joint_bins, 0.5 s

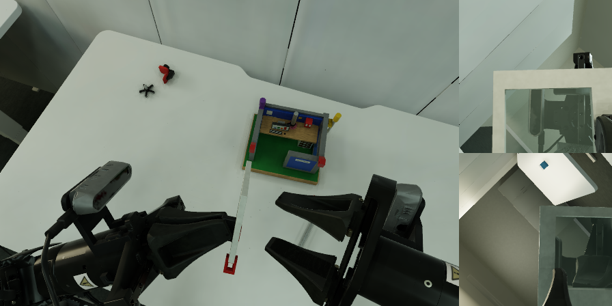R joints 17 70 -62 73 61 43, 232 -39 422, 17 95 -26, -66 -9 -74, 53. L joints -44 64 -27 19 -54 -64, 207 27 435, 47 -82 32, -70 -12 71, 7. Camera 164 -1 733, 38 13 -92, 31 -95 0

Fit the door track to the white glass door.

115 151 125 104 123 53 86 134 98 118 116 188 143 0
